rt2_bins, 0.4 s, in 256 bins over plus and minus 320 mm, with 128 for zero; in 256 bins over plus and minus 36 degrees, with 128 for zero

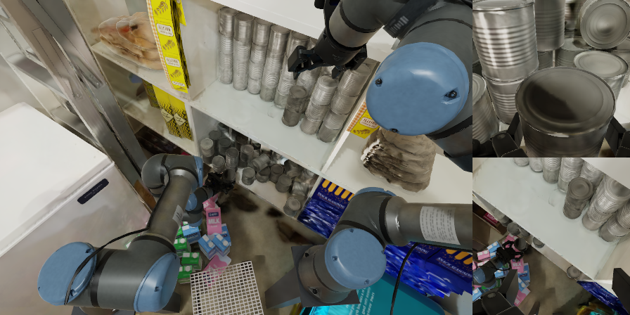R 371 -239 423, 47 -2 -88, 0 -100 3, 88. L 568 -53 -397, 65 -66 -38, -72 -70 0, 75. Camera -104 -16 767, 57 -6 -82, -5 -100 4

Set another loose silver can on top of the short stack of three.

0 128 128 128 128 128 128 0 130 128 133 128 128 126 137
